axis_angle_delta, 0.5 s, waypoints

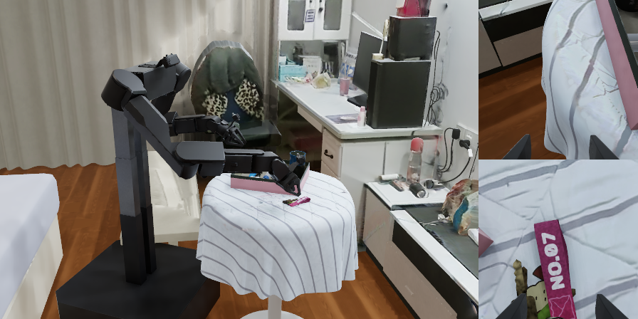R 622 -38 56, 45 41 -80, 68 -73 1, 42. L 274 342 93, 87 2 -50, 2 -100 -1, 36. Camera 993 -1662 788, -32 88 -34, 94 34 0

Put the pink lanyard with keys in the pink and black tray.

right position: -0.7 0.8 -1.1; rotation: -0.49 0.55 0.68 1.0; gripper: 4.2
left position: 0.0 0.0 0.0; rotation: -0.63 0.57 0.53 0.2; gripper: 3.5
